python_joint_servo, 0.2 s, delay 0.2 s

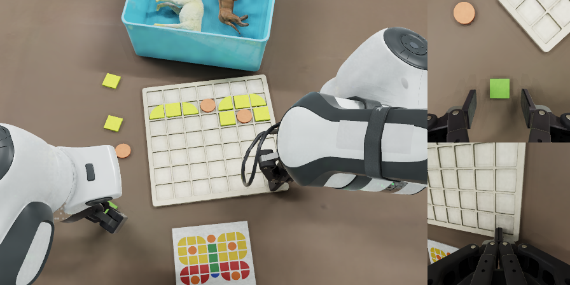R joints 5 4 32 -143 36 150 -4, 366 -67 19, -8 35 -93, 20 -91 -36, 0. L joints -18 -26 -33 -172 -33 162 16, 303 196 26, 23 -13 -96, -51 -86 0, 54. Camera -2 1 860, 46 3 -89, 7 -100 0
right.servo_j([0.081, 0.066, 0.556, -2.488, 0.621, 2.609, -0.076])
right.gripper.move(0.000)
left.servo_j([-0.305, -0.453, -0.567, -2.995, -0.584, 2.835, 0.287])
left.gripper.move(0.054)

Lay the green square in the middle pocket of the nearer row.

right.servo_j([0.083, 0.065, 0.564, -2.520, 0.669, 2.643, -0.111])
left.servo_j([-0.307, -0.397, -0.571, -2.996, -0.593, 2.894, 0.292])
